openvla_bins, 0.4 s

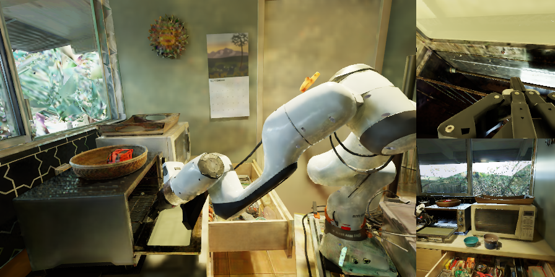R -194 243 695, -59 52 62, -34 53 -78, 0. Camera 740, -4 -97 -22

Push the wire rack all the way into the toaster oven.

119 128 129 128 128 128 0
